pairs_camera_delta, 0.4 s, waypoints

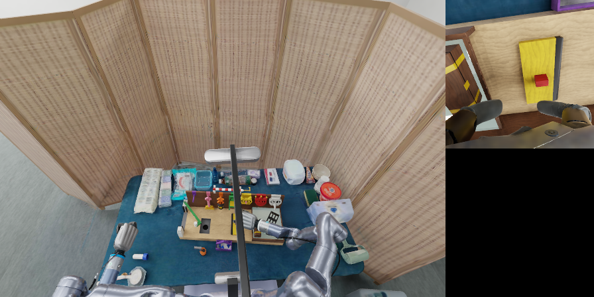R 117 404 1183, 3 45 89, -98 -15 11, 40, tips -13 95 124, -23 134 135, -28 81 85, -45 82 78, -63 85 73. L -463 392 1006, -49 14 86, 48 -78 40, 61, tips -2 83 132, 13 138 149, 16 84 79, 34 90 74, 51 88 66. Camera 1252, -2 -69 -73

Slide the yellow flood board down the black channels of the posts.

R: position x=-31 y=+10 z=+25 rotation rx=-0.9 ry=-3.1 rz=-6.0 grip=-2 thumb thumb_x=+0 thumb_y=-1 thumb_z=+1 middle middle_x=+0 middle_y=+0 middle_z=+0 | L: position x=+0 y=+1 z=-1 grip=+8 thumb thumb_x=+0 thumb_y=+0 thumb_z=+0 index index_x=+0 index_y=+0 index_z=+0
